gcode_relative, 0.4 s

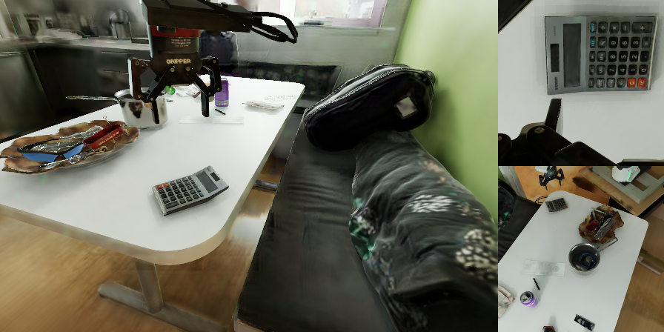R 507 -145 170, -1 0 -100, -96 29 1, 88. Camera 266 -512 321, 66 56 -50, 66 -75 3

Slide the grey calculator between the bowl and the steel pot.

G91 G1 X-4.4 Y-23.1 Z-34.7 A0.1 B0.0 C-0.3 S69.7
